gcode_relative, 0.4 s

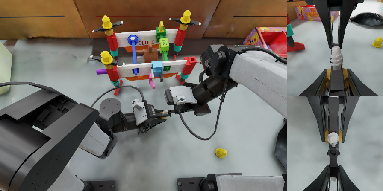R 243 -116 94, -13 49 -86, 98 21 -3, 14. L 229 -58 72, 20 -96 -18, -98 -20 3, 28. Camera 80 6 553, 43 -1 -90, -3 -100 0

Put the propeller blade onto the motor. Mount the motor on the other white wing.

T1 G91 G1 X-0.7 Y-0.4 Z-0.3 A0.0 B0.0 C0.0 S0.0
T2 G91 G1 X-0.1 Y0.0 Z-0.3 A0.0 B0.0 C0.0 S0.0
